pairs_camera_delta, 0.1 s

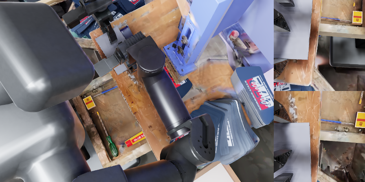R -46 -117 969, -12 5 99, -53 -85 -2, 60. L -113 -223 997, 12 41 90, -53 -74 41, 60. Camera 957, 0 -24 -97

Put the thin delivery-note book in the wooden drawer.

R: position x=-5 y=+28 z=-8 rotation rx=+0.5 ry=-0.2 rz=+0.5 grip=-2 | L: position x=+1 y=+37 z=-11 rotation rx=-0.8 ry=+0.5 rz=+0.3 grip=-2
